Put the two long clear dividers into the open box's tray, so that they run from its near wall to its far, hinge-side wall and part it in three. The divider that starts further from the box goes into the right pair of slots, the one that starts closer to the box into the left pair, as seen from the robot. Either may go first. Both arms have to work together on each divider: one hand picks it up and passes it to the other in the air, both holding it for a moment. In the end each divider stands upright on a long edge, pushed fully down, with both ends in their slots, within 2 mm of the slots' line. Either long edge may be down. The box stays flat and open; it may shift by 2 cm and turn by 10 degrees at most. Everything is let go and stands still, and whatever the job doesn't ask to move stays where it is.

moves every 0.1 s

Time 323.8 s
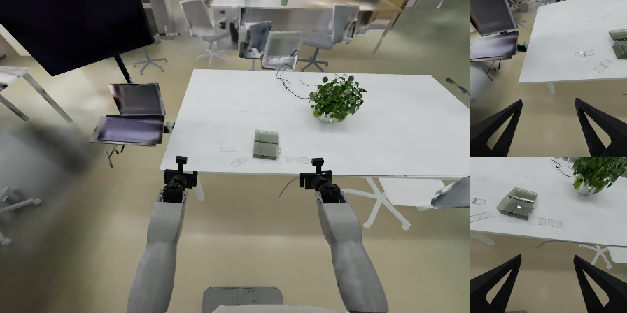C553 R592687361509561579599486500089e582656210 L442684361491560580599517499089e451656210 E500553

B505501502 E501499
L496500499 B510501501
L496500499 B515502500
L498501499 B518503500
B519503500
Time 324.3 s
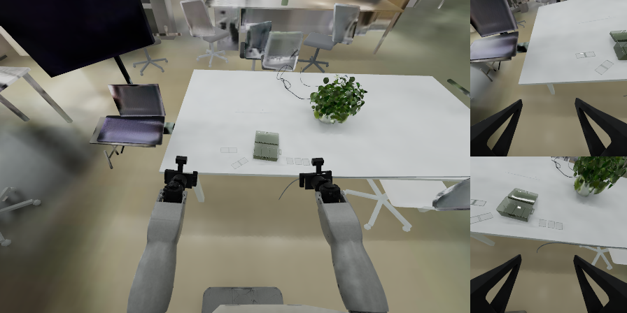C553 R597686363508561579599486501089e588654211 L447683362490560580599517500089e457654210 E500553

B519504500
B519504500
B520504500
B520504500
B520503500
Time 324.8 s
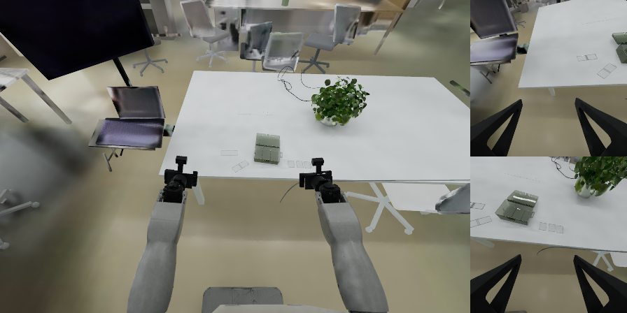C553 R587680361509561579599486500089e577649210 L438677362491560580599517499089e446649210 E500553

B520503500
B520503500
B519504500
B519504500
B519504500
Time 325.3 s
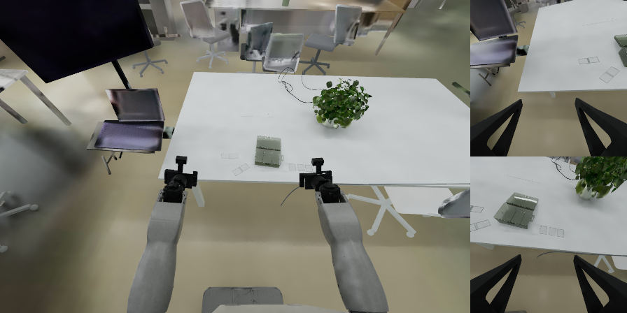C554 R588690363509561579599486500089e578659212 L439687364491560580599517499089e447659212 E500553

B520504500
B520504500
B520504500
B520504500
B519503500
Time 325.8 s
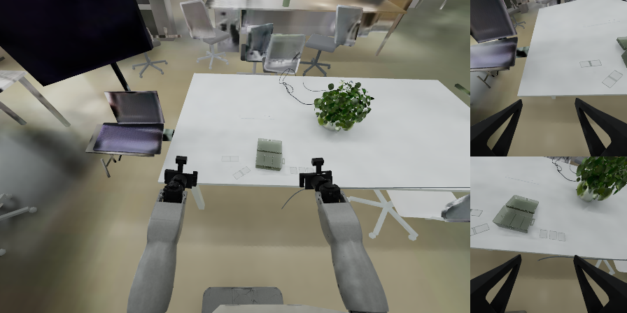C552 R589681366510561579599486499089e578650214 L440679367491560580599517498089e447650215 E500553

B519503500
B519503500
B520504500
B520504500
B520504500
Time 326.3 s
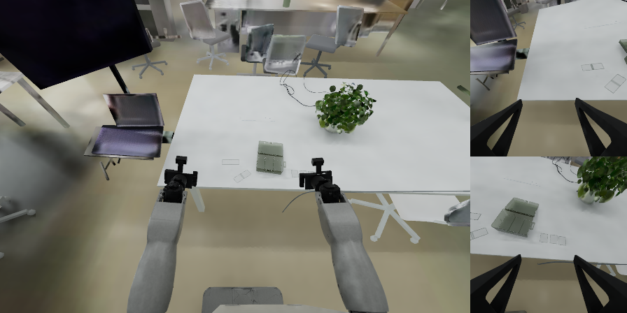C553 R590686363508561579599486501089e581654211 L440683362490560580599517500089e450654210 E500553

B520504500
B519504500
B519504500
B519504500
B520503500
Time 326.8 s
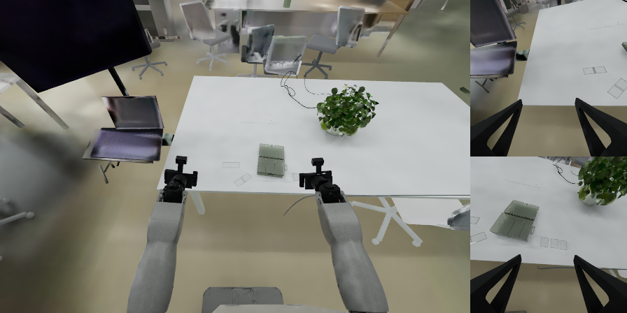C553 R594684365509561579599486500089e584652214 L445681365490560580599517499089e453653213 E500553

B520503500
B520503500
B520504500
B519504500
B519504500
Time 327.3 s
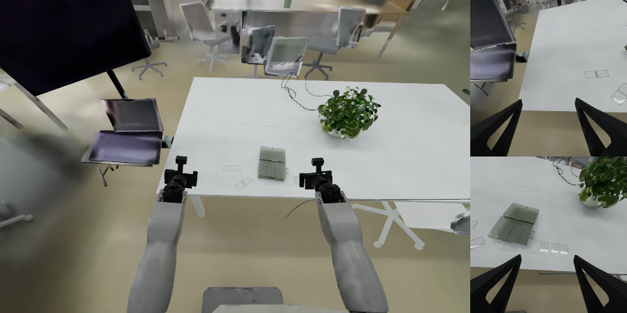C553 R589680365509561579599486500089e579648214 L440677366491560580599517499089e448648214 E500553

B519504500
B520504500
B520504500
B520504500
B520503500
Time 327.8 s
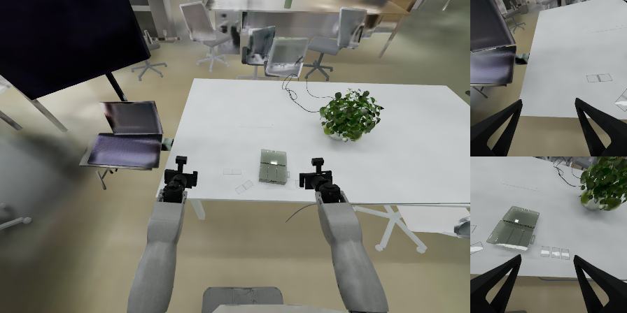C553 R593683363508561579599486501089e584651212 L444680363490560580599517500089e453652211 E500553

B519503500
B519503500
B519504500
B520504500
B520504500
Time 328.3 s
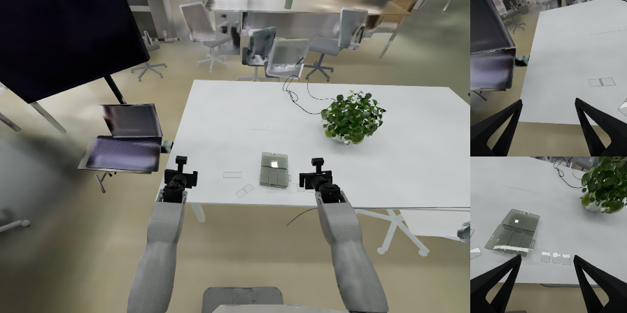C553 R592680362509561579599486500089e582648211 L443677362491560580599517499089e451649210 E500553

B520504500
B520504500
B519504500
B519504500
B519503500
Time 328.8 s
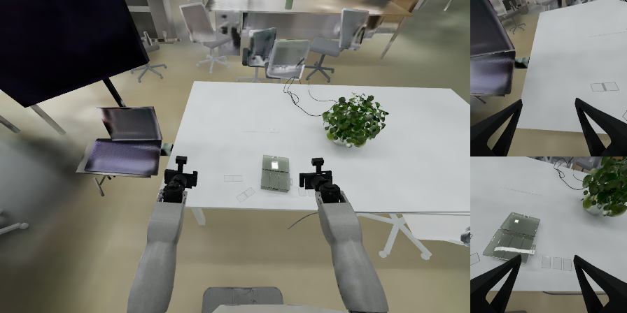C555 R593687359509561579599486500089e582655208 L443684359491560580599517499089e451655207 E500553

B520503500
B520503500
B520504500
B520504500
B519504500
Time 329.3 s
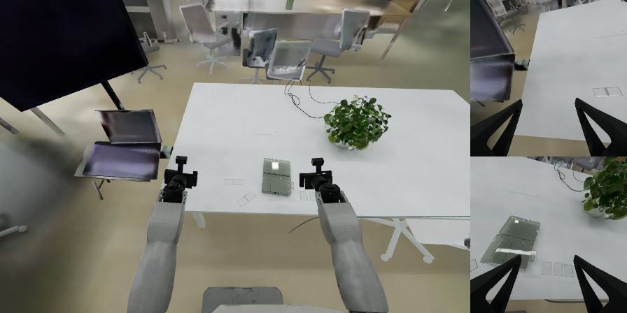C553 R588684366509561579599486500089e578653215 L439681366491560580599517499089e447653214 E500553

B519504500
B519504500
B520504500
B520504500
B520503500
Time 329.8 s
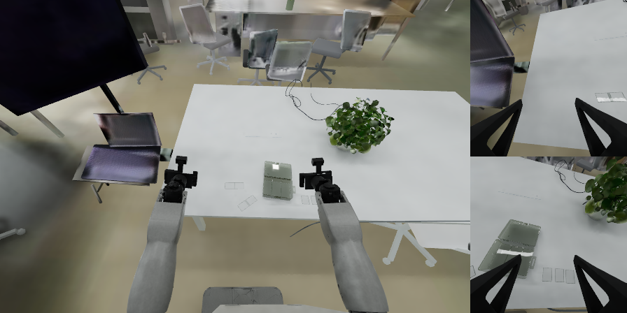C552 R591681368508561579599486501089e582649217 L441678367490560580599517500089e451650215 E500553

B520503500
B519503500
B519504500
B519504500
B520504500
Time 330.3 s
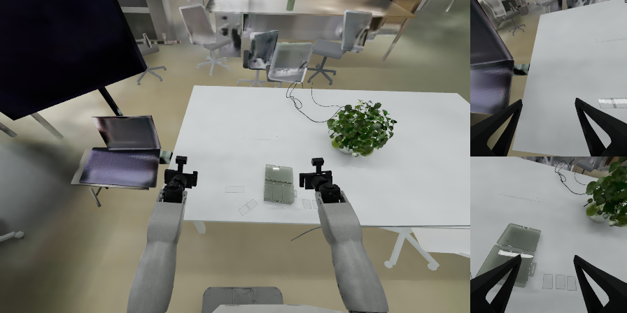C553 R591683363510561579599486499089e579652212 L442680365491560580599517498089e448652213 E500553

B520504500
B520504500
B520504500
B519504500
B519503500
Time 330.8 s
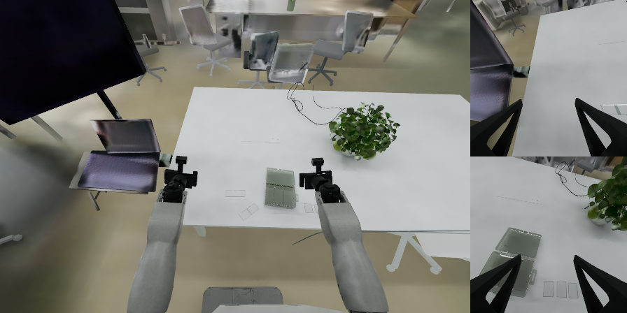C554 R591687359509561579599486500089e580655208 L442684360491560580599517499089e449656208 E500553

B519503500
B520503500
B520504500
B520504500
B515503500
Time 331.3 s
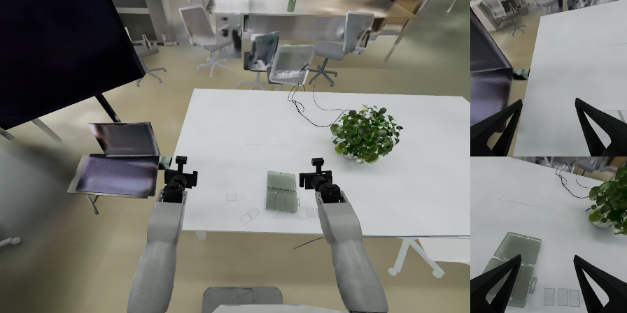C553 R593683361509561579599486500089e583652210 L444680361490560580599517499089e452652209 E500553

B510502500
B505502500
hold
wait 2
R498502498 L506503497498502500500
R497503497499501501500 L511504495497503499500
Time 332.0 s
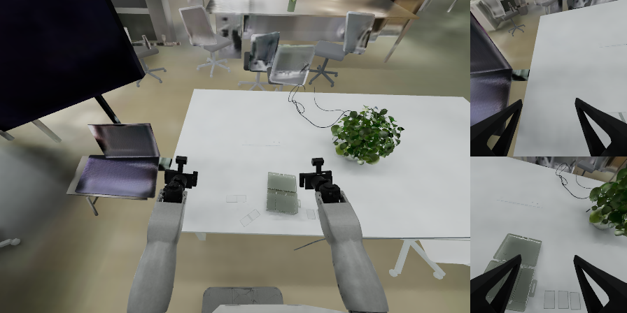C553 R590685363509561579599485500089e579653211 L441682363492560579599516498089e448653211 E500553

R496504495498501501500 L520508491494505498500
R495506493497501501500 L530512486492508498500
R495505493 L527511487492508498500
R494506492498502501491 L524511486492507498495
R493507491497502502491 L527511486492508498495
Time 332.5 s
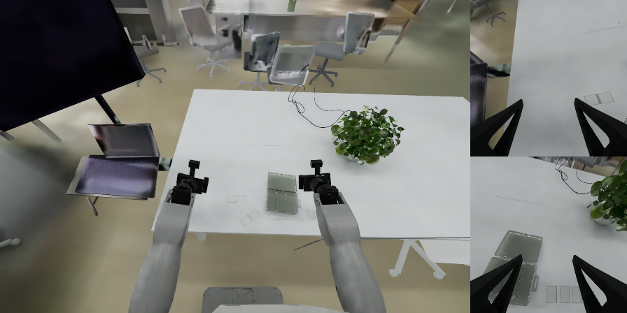C553 R588687360510564576599486498083e577653210 L455687357504571571598511483085e446653210 E500553

R490508490496502502495 L530512485492509498500
R493505493 L516508491495505499500
R493505493498501502494 L518507491494505498500
R492507490497502502494 L526510488492507498500
R490509487496502502500 L529512486491508498500
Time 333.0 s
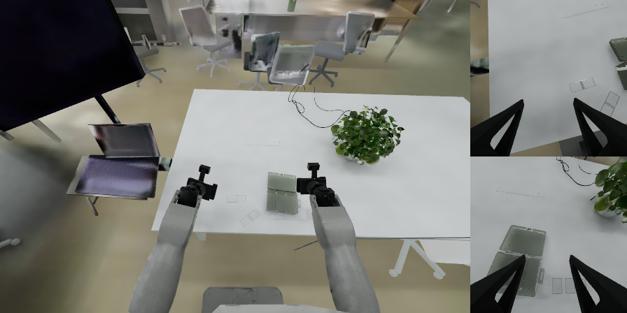C553 R585690356511568572599488496074e573654209 L468693350514579560595505471084e443652211 E500553

R491507491497501502500 L519506493495505499500
R493506492497501502493 L517506493494505499493
R492506490497502502493 L524510489492507499493e439475524
R490506487496503502500 L525508487490508499500e420469538
R491505491497501502500 L513504491493507501500e429474535
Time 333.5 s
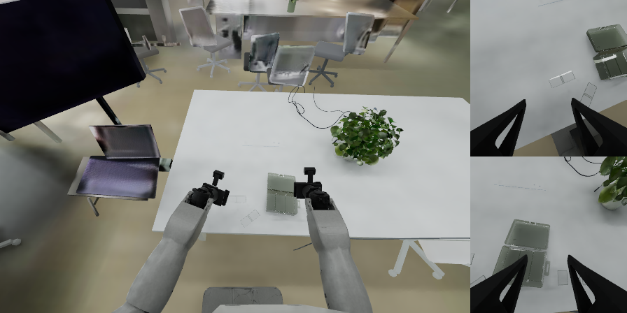C554 R579698345512572569599491493068e566658200 L482703339526583550591496460076e431654210 E500553

R492506491497501502494e498498495 L513509489491508501500e435473540
R492506490497502502494 L518514485489509501500e446473542
R493508487496502502500 L521513487489510500500e458475544
R493506491497501502500 L511505496494506500500e473481533
R491505492497502502493 L511502500496505501494
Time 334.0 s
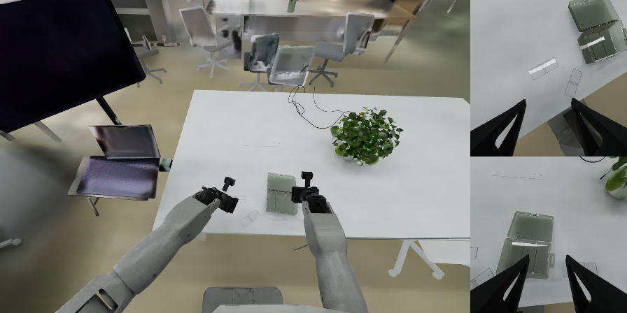C554 R577702341512576564599493491060e563658198 L491709331532589532585488449075e412645226 E500553

R491505490497502502493 L519504496494507500494
R488507488496502503500e498498494 L528508491492508498500e494486535
R492505491497501502500e505498495 L517502497495505498500
R493505491497501501493 L512500503496505499500
R495506489497502501493 L518505498494507499500
